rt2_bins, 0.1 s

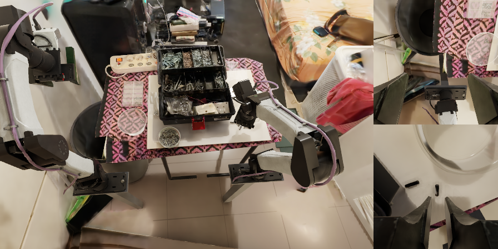R 197 -282 29, 33 -20 -92, -52 -86 1, 19. L 269 352 287, 46 -1 -89, -1 -100 1, 87. Camera -199 -20 836, 46 -3 -89, -7 -100 -1

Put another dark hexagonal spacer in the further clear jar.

0 128 128 126 127 128 128 200 128 128 128 128 128 128 0
